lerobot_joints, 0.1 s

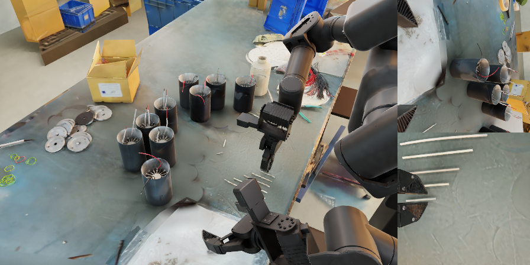R joints 109 -142 -68 -125 -146 -11 -72, 246 -61 35, -1 0 -100, -7 -100 0, 13. L joints 57 9 45 -161 24 49 -36, 260 316 210, 76 -26 -60, -31 -95 3, 108. Camera 91 702 881, 37 -64 -68, -87 -50 0
{"right_j1.pos": 109.0, "right_j2.pos": -142.4, "right_j3.pos": -68.2, "right_j4.pos": -124.6, "right_j5.pos": -146.0, "right_j6.pos": -10.7, "right_j7.pos": -71.8, "right_grip.pos": 12, "left_j1.pos": 56.7, "left_j2.pos": 8.6, "left_j3.pos": 45.3, "left_j4.pos": -161.1, "left_j5.pos": 23.9, "left_j6.pos": 48.9, "left_j7.pos": -35.9, "left_grip.pos": 100}

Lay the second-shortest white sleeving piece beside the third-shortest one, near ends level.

{"right_j1.pos": 108.1, "right_j2.pos": -140.7, "right_j3.pos": -71.2, "right_j4.pos": -123.5, "right_j5.pos": -151.5, "right_j6.pos": -17.7, "right_j7.pos": -71.8, "right_grip.pos": 15, "left_j1.pos": 56.7, "left_j2.pos": 8.6, "left_j3.pos": 45.3, "left_j4.pos": -161.1, "left_j5.pos": 23.9, "left_j6.pos": 48.9, "left_j7.pos": -35.9, "left_grip.pos": 100}
